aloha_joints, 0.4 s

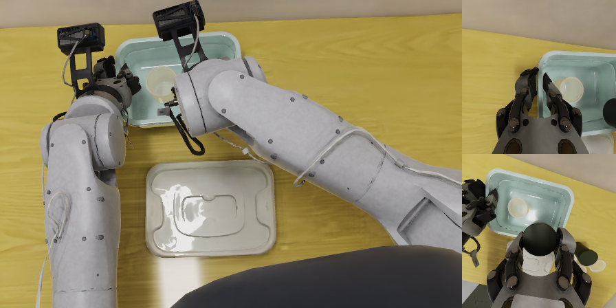R joints -30 -86 29 -74 -55 45 77, 519 29 145, 44 8 -89, 19 -98 0, 59. L joints 64 -95 -87 -76 84 2 -47, 585 171 71, 71 -13 -69, -3 -99 15, 8. Camera 186 29 1008, 24 -3 -97, -13 -99 0
[1.118, -1.657, -1.518, -1.325, 1.464, 0.030, -0.814, 0.07, -0.517, -1.498, 0.500, -1.286, -0.958, 0.786, 1.344, 0.49]

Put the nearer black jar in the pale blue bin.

[1.118, -1.657, -1.518, -1.325, 1.464, 0.030, -0.814, 0.00, -0.542, -1.533, 0.505, -1.224, -0.960, 0.783, 1.279, 0.15]
